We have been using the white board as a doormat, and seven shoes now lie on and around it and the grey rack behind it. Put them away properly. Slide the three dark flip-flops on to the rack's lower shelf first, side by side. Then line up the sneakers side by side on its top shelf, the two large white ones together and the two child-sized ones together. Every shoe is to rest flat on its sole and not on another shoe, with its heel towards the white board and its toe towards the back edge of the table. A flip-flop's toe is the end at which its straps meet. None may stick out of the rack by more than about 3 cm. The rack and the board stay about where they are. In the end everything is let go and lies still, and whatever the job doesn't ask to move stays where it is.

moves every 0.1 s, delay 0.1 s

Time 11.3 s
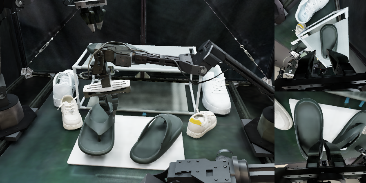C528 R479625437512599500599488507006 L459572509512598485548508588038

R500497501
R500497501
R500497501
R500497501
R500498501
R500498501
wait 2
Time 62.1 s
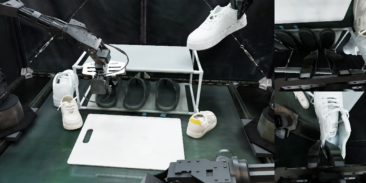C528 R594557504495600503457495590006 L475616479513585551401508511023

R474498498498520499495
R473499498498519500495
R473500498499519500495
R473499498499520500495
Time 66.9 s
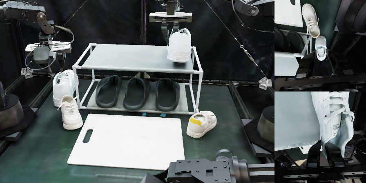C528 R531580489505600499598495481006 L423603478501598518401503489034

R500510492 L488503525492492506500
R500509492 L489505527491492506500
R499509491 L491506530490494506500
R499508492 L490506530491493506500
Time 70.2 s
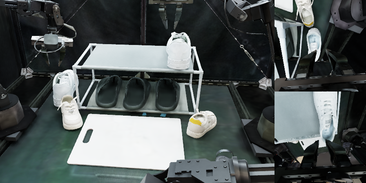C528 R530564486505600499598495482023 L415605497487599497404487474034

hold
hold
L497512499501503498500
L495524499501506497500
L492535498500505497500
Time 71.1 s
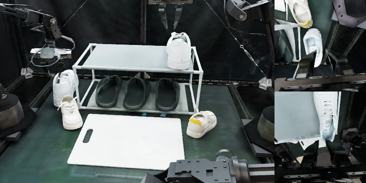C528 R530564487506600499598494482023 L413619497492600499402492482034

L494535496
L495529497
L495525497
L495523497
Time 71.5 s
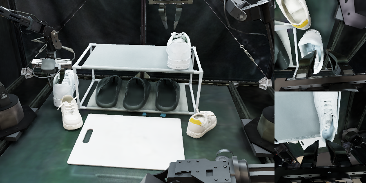C528 R530564487506600499598494482023 L412629497492600499402492482034

L496515497
L496508496
L496504497499500501465
L496504496498500501465
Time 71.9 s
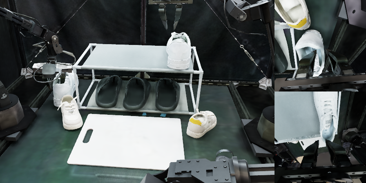C528 R529564486506600499598494482023 L412633497492600499402492482027

L496504496499500501479
L498503496499500500494
L498503496499501500494
L498503497499501500494
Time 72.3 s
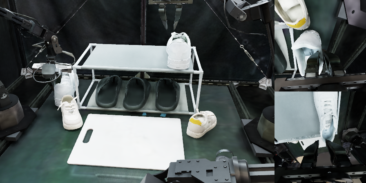C528 R529564486506600499598494482023 L412633497492600499402492482006

L499495497
L499487497
L499476498
L501469499
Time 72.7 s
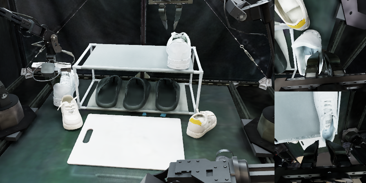C528 R529564486506600499598494482023 L411631496491600498402491482006

L502462502
L503457503
L503463503
L503470503
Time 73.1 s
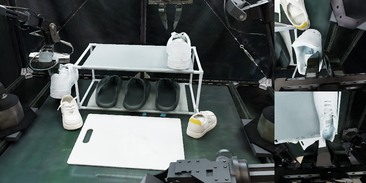C528 R529564486506600499598494482023 L411620496490599496402490483005

L502482503
L503488503
L503492503
L503494503
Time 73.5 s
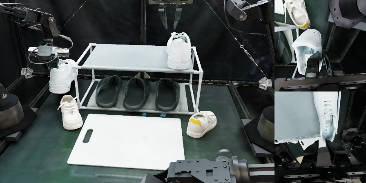C528 R529564486506600499598494482023 L411616496490599496402490483005

L503494503
L503494503
L502495502
L501497501
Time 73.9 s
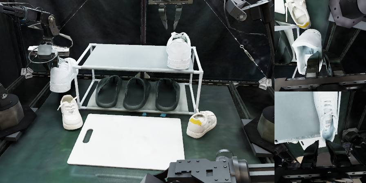C528 R529564486506600499598494482023 L411615496491600497402491482005

hold
hold
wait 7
L500490494501500500495
L500479489
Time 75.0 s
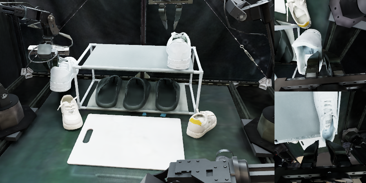C528 R529564486506600499598494482023 L411614496492600498402491482005

L500469483502501500495
L499465481503501500495
L499464480503502500495
L499476486
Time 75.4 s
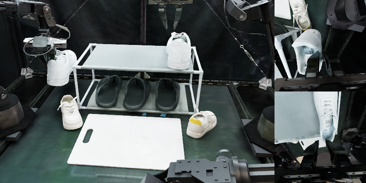C528 R529564486506600499598494482023 L411603490492600501402492484005

L502475487
L504472485501500500495
L505465482502501499495
L504474487
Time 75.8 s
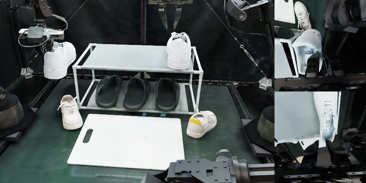C528 R529564486506600499598494482023 L412593485493600503401493485005

R502500499500499502500 L509475490502501498495
R504499498 L516473491502500498495
R507496496501498503500 L520470489502500498495
R512494494501497505500 L528476493502501498495
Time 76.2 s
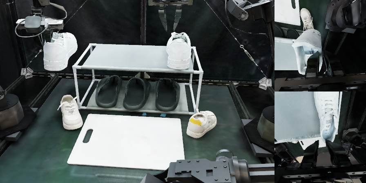C528 R530565486505600499599495484023 L416583481496600506401497486005

R515494493501495506500 L534483497
R517494492501495507500 L539486500500501499495
R513496496501498505500 L527492501
R513497495502497505500 L528495502499501500495
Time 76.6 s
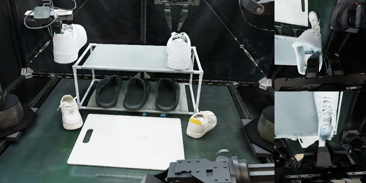C528 R533564483499600500599501489023 L427575479499600507401500487005

R515498491502494506500 L534496503499501500495
R517497488502493508500 L542495502
R514498492501495506500 L532497501
R514500492501495506507 L532497501500501499495
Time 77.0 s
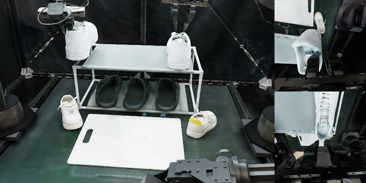C528 R538563480492600502600508497023 L438573480499600507401500489005

R515503488502492506507 L536497503500501499495
R515502485503491508500 L542497503499501499495
R512502489502494506500 L532498501
R510506490501493506500 L532498502500501498495
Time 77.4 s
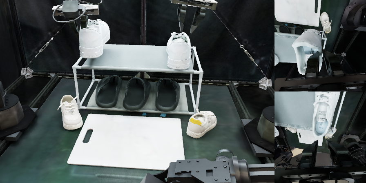C528 R542563475484599503598516507030 L450572481501600506400501491005

R511510488501491506500 L536498502
R511511486502490507500 L542497502500501498495
R508509490502494505500 L532498501
R507513490501493505500 L531498501500501498495
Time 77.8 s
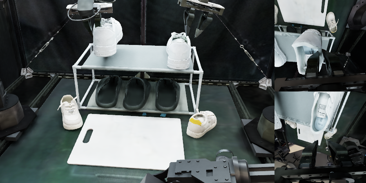C528 R546566470476597503596523519030 L462571482503600506400503492005

R507517488502491505500 L536497503500501497495
R507520487502490506500 L541497502500501496495
R505516491501493504500 L531498500500501497495
R505519491501492504500 L531498501500500497495
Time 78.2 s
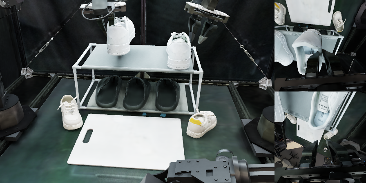C528 R548570466469595503591528530030 L474570483506600506400506494005

R505524489502490505500 L535498502500501496495
R505525487502489506500 L540498503500501496495
R506530484503487506500 L541500504500501496495
R506534483503486506500 L541503504500500496495
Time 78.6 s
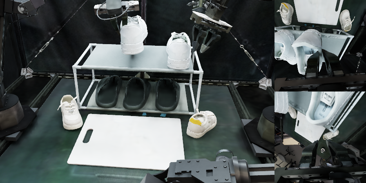C528 R550577461463593501584533544030 L487570484509599506401510496005

R504528487502489505500 L531502504500500496495
R504530486502489505500 L522507505499499499495
R505534483503487506500 L517512507499499502495
R504529487502490505500 L512511507
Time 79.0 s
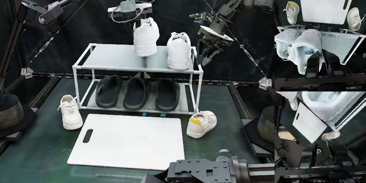C528 R553587455456590499572536560030 L498573486511599505401511496005

R504530486502490505500 L505513505498499504495
R505535483502487506500 L499515504498499505495
R504530486501490505500 L497514505498499505495
R505531486501490504500 L497511506499499504495
